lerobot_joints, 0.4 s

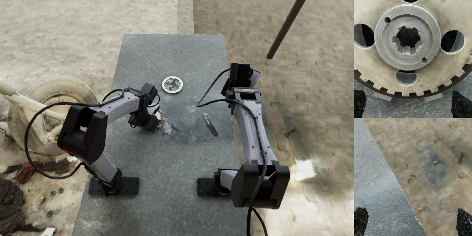R joints -1 71 61 -41 21 23, 331 -290 203, 58 -38 -72, -55 -84 0, 84. L joints -23 95 57 -51 -1 -1, 258 110 28, 2 0 -100, -39 -92 -1, 79. Camera -129 -41 842, 47 1 -88, 1 -100 0
{"right_j1.pos": -1.4, "right_j2.pos": 70.8, "right_j3.pos": 61.4, "right_j4.pos": -40.6, "right_j5.pos": 21.3, "right_j6.pos": 23.4, "right_grip.pos": 89, "left_j1.pos": -23.3, "left_j2.pos": 95.4, "left_j3.pos": 57.5, "left_j4.pos": -50.6, "left_j5.pos": -0.6, "left_j6.pos": -0.8, "left_grip.pos": 84}

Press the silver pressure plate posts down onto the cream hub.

{"right_j1.pos": -1.4, "right_j2.pos": 70.8, "right_j3.pos": 61.4, "right_j4.pos": -40.6, "right_j5.pos": 21.3, "right_j6.pos": 23.4, "right_grip.pos": 90, "left_j1.pos": -23.0, "left_j2.pos": 87.8, "left_j3.pos": 60.1, "left_j4.pos": -60.4, "left_j5.pos": 0.8, "left_j6.pos": -2.5, "left_grip.pos": 85}
